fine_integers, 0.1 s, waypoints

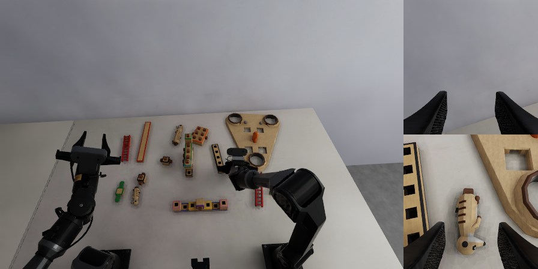R 369 -183 59, 66 -9 -74, -10 -99 3, 50. L 300 294 388, 99 10 5, 12 -88 -47, 46. Camera -96 -35 887, 62 0 -79, -3 -100 -3
36944,-18288,5862,28755,-1314,11017,4957,30001,29368,38822,-18746,3658,-19303,4569

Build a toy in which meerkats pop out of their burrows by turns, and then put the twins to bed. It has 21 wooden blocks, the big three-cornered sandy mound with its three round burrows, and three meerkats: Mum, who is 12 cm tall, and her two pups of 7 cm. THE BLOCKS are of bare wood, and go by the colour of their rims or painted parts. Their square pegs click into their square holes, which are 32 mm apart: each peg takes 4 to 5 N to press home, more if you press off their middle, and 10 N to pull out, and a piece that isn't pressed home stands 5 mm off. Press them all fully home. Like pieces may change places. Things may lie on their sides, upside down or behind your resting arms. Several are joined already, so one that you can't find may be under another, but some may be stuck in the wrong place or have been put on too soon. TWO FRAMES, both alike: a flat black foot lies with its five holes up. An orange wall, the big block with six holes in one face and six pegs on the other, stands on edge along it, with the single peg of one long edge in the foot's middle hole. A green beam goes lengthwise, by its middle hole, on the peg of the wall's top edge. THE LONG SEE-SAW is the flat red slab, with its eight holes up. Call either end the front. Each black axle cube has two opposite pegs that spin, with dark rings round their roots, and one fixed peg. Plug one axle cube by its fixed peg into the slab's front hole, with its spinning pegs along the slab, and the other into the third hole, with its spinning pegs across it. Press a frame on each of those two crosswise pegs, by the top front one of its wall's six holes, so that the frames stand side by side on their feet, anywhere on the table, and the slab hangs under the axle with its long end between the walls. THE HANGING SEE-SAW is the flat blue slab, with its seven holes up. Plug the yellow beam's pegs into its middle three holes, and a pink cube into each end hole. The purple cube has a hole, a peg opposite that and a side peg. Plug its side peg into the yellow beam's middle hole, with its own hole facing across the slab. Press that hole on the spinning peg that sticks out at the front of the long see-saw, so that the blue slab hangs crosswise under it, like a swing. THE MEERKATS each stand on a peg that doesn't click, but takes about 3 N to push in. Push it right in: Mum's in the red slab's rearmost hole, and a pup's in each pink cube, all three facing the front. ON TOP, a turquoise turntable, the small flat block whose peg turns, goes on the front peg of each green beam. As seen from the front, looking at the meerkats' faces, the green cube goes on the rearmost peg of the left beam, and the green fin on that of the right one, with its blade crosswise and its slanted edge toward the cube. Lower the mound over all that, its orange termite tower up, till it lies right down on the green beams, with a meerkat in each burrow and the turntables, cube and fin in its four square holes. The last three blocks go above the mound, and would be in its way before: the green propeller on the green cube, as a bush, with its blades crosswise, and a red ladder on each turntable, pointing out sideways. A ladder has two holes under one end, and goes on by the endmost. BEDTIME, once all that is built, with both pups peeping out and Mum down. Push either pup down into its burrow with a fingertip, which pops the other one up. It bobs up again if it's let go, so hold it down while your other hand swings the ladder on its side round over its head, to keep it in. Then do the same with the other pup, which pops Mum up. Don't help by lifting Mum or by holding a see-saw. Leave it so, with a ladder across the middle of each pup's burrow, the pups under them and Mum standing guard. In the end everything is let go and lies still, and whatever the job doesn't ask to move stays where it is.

39009,-17615,4402,28937,-1350,11415,4956,29992,29280,38782,-18754,3653,-19328,4540
